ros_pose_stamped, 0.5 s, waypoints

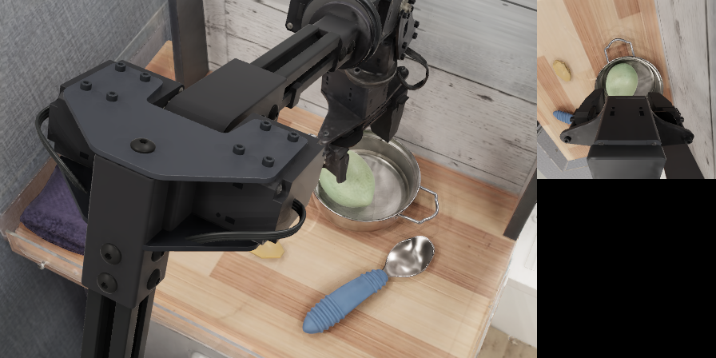R 378 -2 72, 0 -2 -100, 95 -30 0, 56. Camera -7 -115 606, 50 26 -83, 46 -89 0
pose: {position: {x: 0.3780, y: -0.0019, z: 0.0716}, orientation: {x: 0.806, y: 0.592, z: -0.005, w: 0.006}}
gripper: {position: 0.0560}

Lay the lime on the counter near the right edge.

pose: {position: {x: 0.3813, y: -0.0040, z: 0.0291}, orientation: {x: 0.809, y: 0.587, z: 0.000, w: 0.008}}
